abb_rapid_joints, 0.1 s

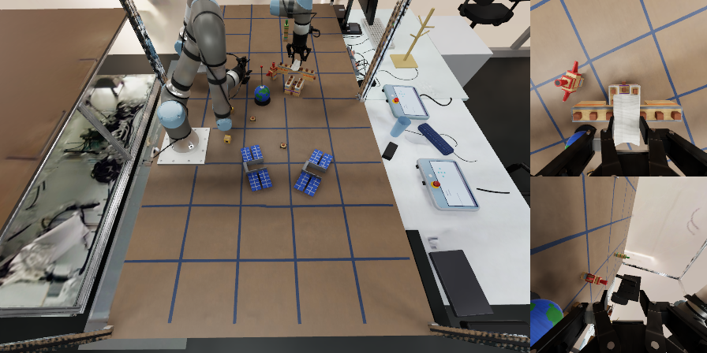R joints 103 -55 147 -255 -41 -119, 342 49 191, 43 88 -20, -14 29 95, 55. L joints -105 -118 -80 -73 90 -82, 615 68 192, 0 0 -100, 92 -38 0, 43. Camera 434 -1131 991, -1 49 -87, 100 -1 -1
T_ROB_R: MoveAbsJ [103.0,-54.8,147.4,-254.8,-40.5,-119.1], vmax, fine, tool0;
T_ROB_R: g_MoveTo 55.3;
T_ROB_L: MoveAbsJ [-104.9,-117.6,-79.5,-72.5,89.7,-82.5], vmax, fine, tool0;
T_ROB_L: g_MoveTo 43.1;

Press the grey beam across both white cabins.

T_ROB_L: MoveAbsJ [-104.8,-119.0,-81.8,-69.1,89.7,-82.5], vmax, fine, tool0;
T_ROB_L: g_MoveTo 3.4;
